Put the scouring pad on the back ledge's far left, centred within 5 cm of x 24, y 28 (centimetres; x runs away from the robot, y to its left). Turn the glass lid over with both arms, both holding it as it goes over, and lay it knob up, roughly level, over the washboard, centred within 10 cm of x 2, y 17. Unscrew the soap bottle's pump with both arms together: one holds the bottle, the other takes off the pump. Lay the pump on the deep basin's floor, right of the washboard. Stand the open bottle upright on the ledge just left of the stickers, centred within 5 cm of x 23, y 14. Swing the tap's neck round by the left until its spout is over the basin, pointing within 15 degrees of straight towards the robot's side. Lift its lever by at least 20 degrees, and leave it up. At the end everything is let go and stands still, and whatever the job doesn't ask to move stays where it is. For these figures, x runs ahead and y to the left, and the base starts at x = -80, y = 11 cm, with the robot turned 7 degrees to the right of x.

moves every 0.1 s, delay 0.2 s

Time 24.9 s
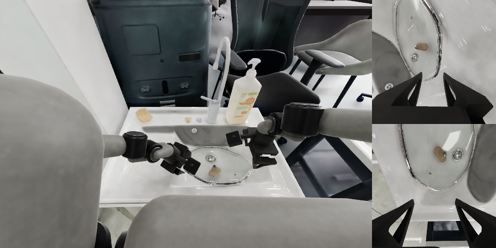C546 R560613316499600500502500600089e615527263 L502631315547588505448533421047e416538272

L502499501
L502499501
L501499501
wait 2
L503505500
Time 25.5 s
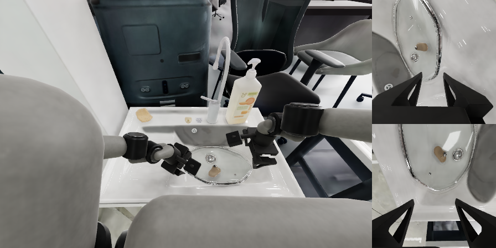C546 R560613316499600500502500600089e615527263 L502631315547588505448533421047e417539273

L506510500
L510519499
Re497491501 L510526500500500500500
Re496489502 L510525500
R499497503 L511521500
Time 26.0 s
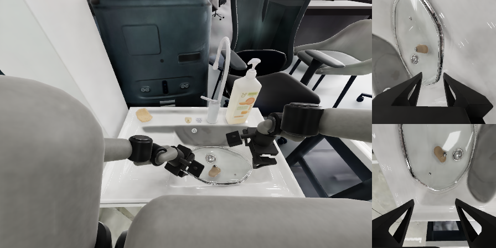C546 R560614315499600498503502600089e615526263 L506637316548588506448534422047e418544275

R499497504 L507516502
L505513502
L503509503
Re495490502 L501507503
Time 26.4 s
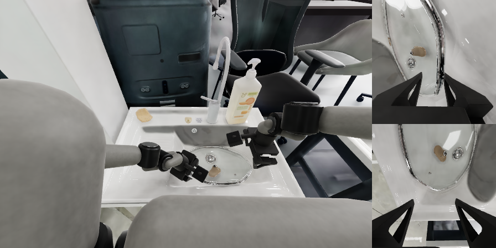C546 R560613316499600499502501600089e614524263 L510643315548587505447534422047e421550277

Re495489502 L499504503501499500460
R500499502 L498503504502499500460
R499499503 L498500504506497497468
L497499505508495494474
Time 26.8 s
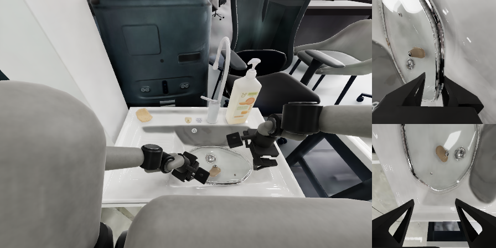C546 R560613316499600499502501600089e613522264 L511645314549587506448535422028e421552277

L495498506509494493476
R501501499e496491501 L491499507509494494479
Re495490501 L491497509509494494481
L492496509509494494484
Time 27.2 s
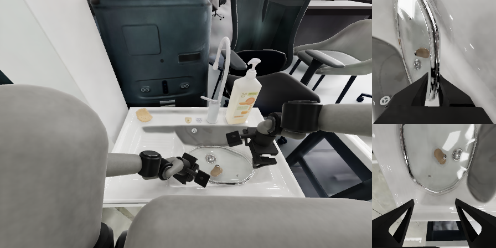C546 R560614316499600499502501600089e613521264 L513643315558579519457550425018e420553275

R501495502502498501500 L492496508506495497486
R502494500501497503500 L491495510504496499488
R508486501503495505500 L492487514506496498488
R510479502504493507500 L494480517508496496488
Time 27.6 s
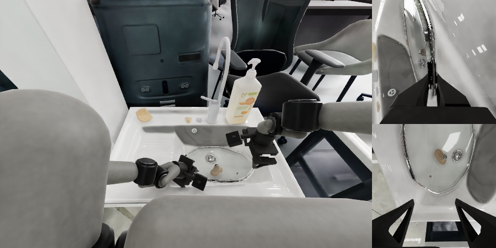C546 R560612317497600501499499600089e612518261 L512642315562574526463557426013e419553272

R514471503506491509500 L494470514509495495490
R515467504507489510500e499473456 L494463512509495495490
R516466503507489511500e497476457 L492456505509496495490
R517466504506490511500 L493450501509497495490
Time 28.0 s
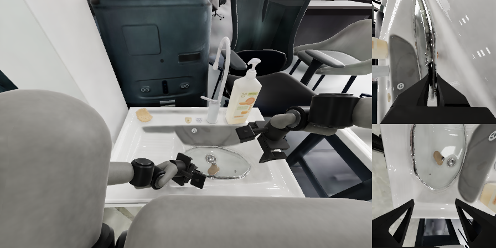C546 R562602318483598508484489598089e613511249 L511634316564568535471564429012e416549269

R517466505506490511500 L498443500510502492490
R516466505507489512500 L499442502510506491490
R514466504507489512500 L491447508510510491490
R514465504507490512500 L486452511510512491490
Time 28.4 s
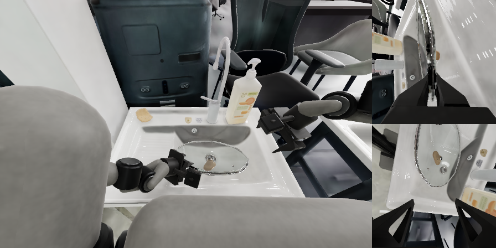C546 R567589320466593513468476592089e612505237 L506620314568562539475570433012e413537263

R512466504507489513500 L482454516510514491490
R511469504507489513500 L481455517509516491490
R506477503506489513500 L481456516509517491490
R500484501506489513500 L483455514508516490490
